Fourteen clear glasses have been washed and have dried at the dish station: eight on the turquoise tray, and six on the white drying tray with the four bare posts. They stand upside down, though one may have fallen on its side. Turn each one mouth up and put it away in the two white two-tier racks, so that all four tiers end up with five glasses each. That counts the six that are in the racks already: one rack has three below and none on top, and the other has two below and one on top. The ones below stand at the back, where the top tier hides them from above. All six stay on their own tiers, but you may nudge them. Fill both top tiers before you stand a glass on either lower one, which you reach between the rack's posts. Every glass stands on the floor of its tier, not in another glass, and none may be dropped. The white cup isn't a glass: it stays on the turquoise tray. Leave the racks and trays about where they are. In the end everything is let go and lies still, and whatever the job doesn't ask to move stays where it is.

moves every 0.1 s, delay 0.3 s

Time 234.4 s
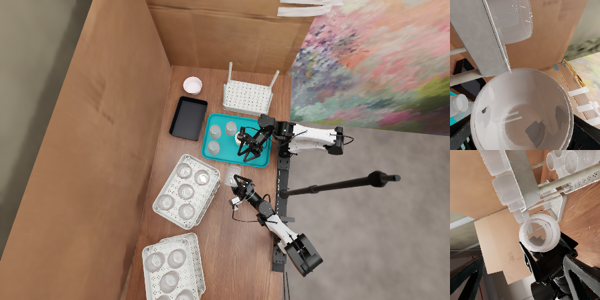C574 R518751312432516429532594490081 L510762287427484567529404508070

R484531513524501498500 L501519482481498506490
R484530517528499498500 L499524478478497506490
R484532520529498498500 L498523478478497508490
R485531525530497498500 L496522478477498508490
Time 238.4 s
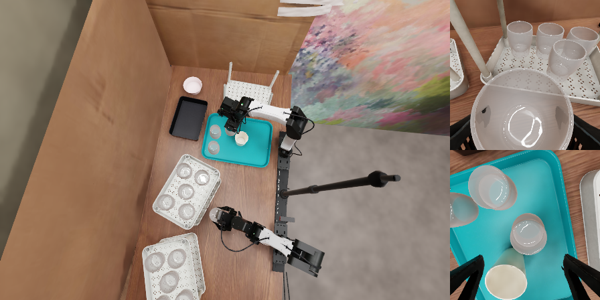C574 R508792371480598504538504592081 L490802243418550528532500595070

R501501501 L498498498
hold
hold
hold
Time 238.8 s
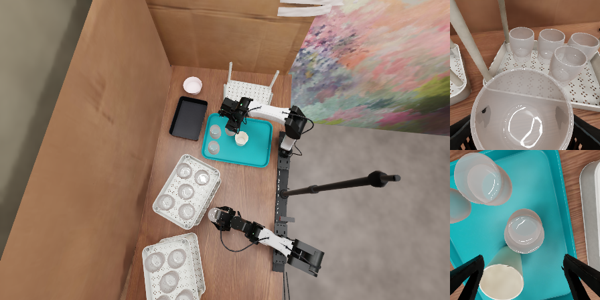C574 R509794372483598505539502592081 L489801243416548527530500595070

hold
R499508498499499499500 L493495499500498500490
R497516497 L485490497499496500490
R495520497 L473493502500497501490
R494518496499498499500 L466499507501499501490
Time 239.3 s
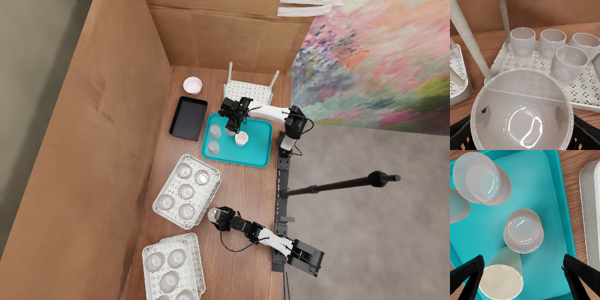C574 R509795372484599505539502592081 L488800242416548526530501595070

R495510496 L476505507
R494509496 L479513509
R494510496 L476518513
R494511496 L476520513
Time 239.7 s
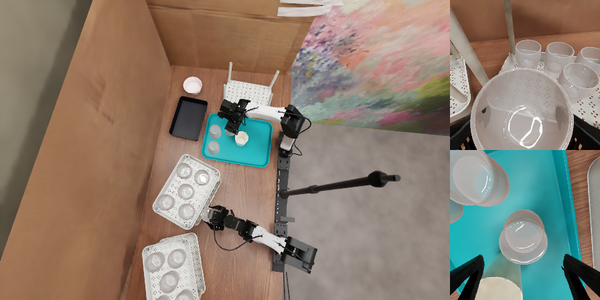C574 R509801372485599504539502592081 L479798243414546523526501596070

R495513495 L477521513
R494514496 L475518515
R495515497 L476512515
R496515498500499500500 L481510513
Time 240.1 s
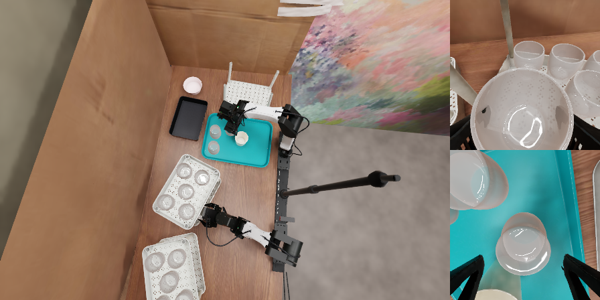C574 R508805373485599504539503592081 L469804247414546522526501597070

R496508499501500501500 L492506509
R497502500 L499504506
R497498500501500501485 L503503504
R497497500501500501485 L503503504
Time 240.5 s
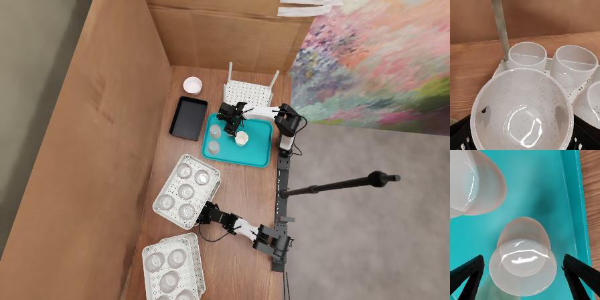C574 R507810373485599504539503592081 L462807250414546522526501597070

R497497499500500501493 L503503504
R497497499 L503503504
R496497498 L503503504
R496497498 L503503503
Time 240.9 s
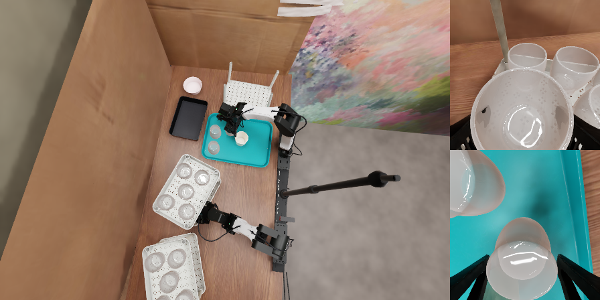C574 R507810373485599504539502592067 L461807250414546522526501597070

R496497499500500501474 L507517500499501497490
R497498499500500501474 L511530498498501495490
R497498500501500501483 L512537497498501495490
R497498500501500501483 L513539496498501495490
R497498500501500501483 L509531498498501496490
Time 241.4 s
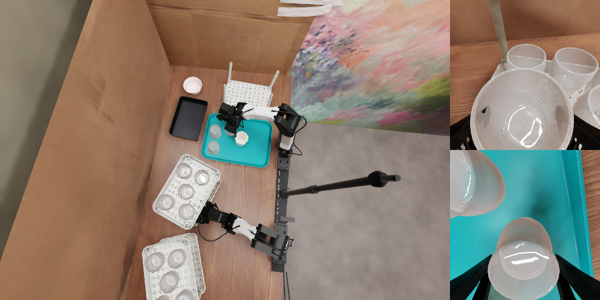C574 R507810373485599504539502592059 L461808250414545523526501597070

R497498500 L506524499499501497490
R497498500 L503513500
R498498500 L502506500500500499490
R498498500 L503506500499500499514
